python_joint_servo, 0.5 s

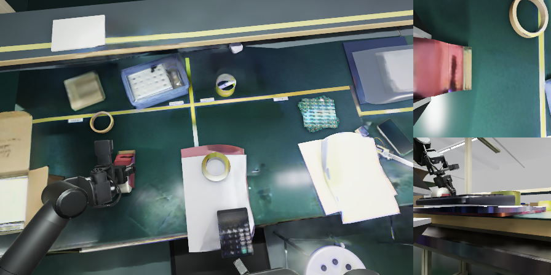R joints 40 -28 61 -87 -102 -40 61, 26 -50 16, 88 47 1, 1 0 -100, 29. L joints -21 72 -37 -111 103 44 42, 412 333 73, 43 -3 -90, -5 -100 1, 67. Camera 217 43 960, 29 -4 -95, -12 -99 0
right.servo_j([0.703, -0.483, 1.067, -1.525, -1.773, -0.700, 1.061])
right.gripper.move(0.029)
left.servo_j([-0.364, 1.254, -0.652, -1.946, 1.802, 0.761, 0.733])
left.gripper.move(0.067)

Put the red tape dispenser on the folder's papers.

right.servo_j([0.693, -0.469, 1.064, -1.494, -1.784, -0.690, 1.075])
right.gripper.move(0.030)
left.servo_j([-0.364, 1.258, -0.647, -1.951, 1.799, 0.751, 0.733])
left.gripper.move(0.026)
